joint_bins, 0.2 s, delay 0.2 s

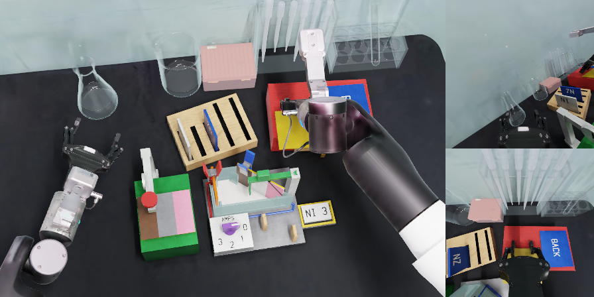R joints 57 21 -55 -62 87 43 -47, 650 -143 90, 61 1 -79, 2 -100 1, 41. L joints -11 35 25 -81 -15 -8 2, 579 251 128, 96 -26 -8, -27 -89 -36, 69. Camera 96 35 1084, 42 -2 -91, -4 -100 0

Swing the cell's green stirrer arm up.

128 128 130 125 131 130 123 0 128 128 128 128 128 128 128 255
